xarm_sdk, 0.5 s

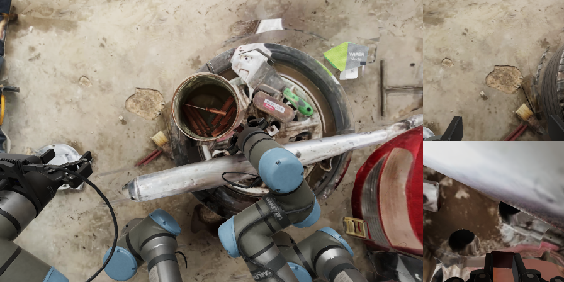R 461 -72 227, 21 21 -96, -71 71 0, 23. L 376 334 403, 46 -3 -88, 2 -100 5, 88. Camera 466 -16 990, -6 3 -100, 8 -100 -4
right.set_servo_cartesian([461.2, -72.5, 226.9, -179.8, 17.2, -135.1])
right.set_gripper_position(223)
left.set_servo_cartesian([376.3, 333.8, 403.4, 177.1, -27.6, 2.4])
left.set_gripper_position(850)

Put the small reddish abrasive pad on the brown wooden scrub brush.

right.set_servo_cartesian([471.7, -88.3, 255.0, -179.8, 17.4, -135.0])
right.set_gripper_position(2)
